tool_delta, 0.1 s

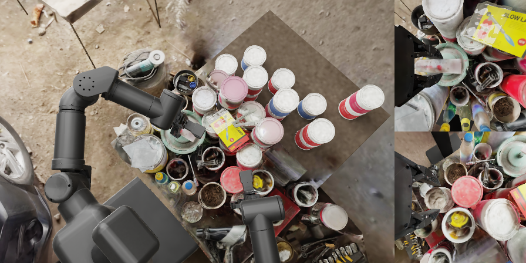R 202 1317 -29, -1 100 3, 99 0 15, 76. L -70 1344 284, 7 100 -3, -48 1 -88, 45. Camera 1540, 0 98 20, 100 0 0

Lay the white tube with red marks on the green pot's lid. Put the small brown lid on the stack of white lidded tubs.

R497504512500500500484 L503492531500499484480
